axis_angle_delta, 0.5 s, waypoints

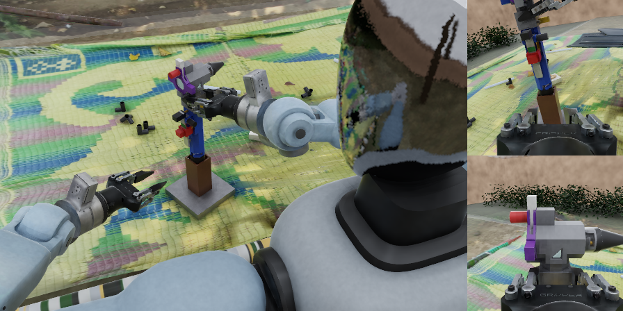R 590 88 318, 87 41 -26, 43 -90 0, 43. L 487 206 187, 57 -75 -34, -82 -53 -22, 39. Camera -243 272 883, 71 -24 -66, -32 -95 0

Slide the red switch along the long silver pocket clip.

right position: 0.2 -0.4 -5.3; rotation: -0.04 -0.09 -0.99 0.7; gripper: 0.0
left position: 0.0 0.0 0.0; rotation: 0.61 0.07 0.79 0.1; gripper: 3.9
